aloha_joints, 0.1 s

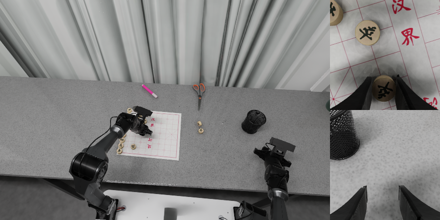R joints -22 55 -27 -1 18 -1, 256 -414 78, 70 -29 -65, -38 -93 1, 36. L joints -17 94 -65 -4 46 5, 353 188 19, 28 -11 -95, -37 -93 0, 25. Camera -116 43 905, 56 3 -82, 6 -100 0
[-0.295, 1.637, -1.135, -0.069, 0.806, 0.095, 0.25, -0.380, 0.958, -0.479, -0.017, 0.314, -0.018, 0.36]

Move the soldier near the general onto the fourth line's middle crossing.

[-0.297, 1.635, -1.132, -0.068, 0.794, 0.097, 0.20, -0.380, 0.958, -0.479, -0.017, 0.314, -0.018, 0.36]
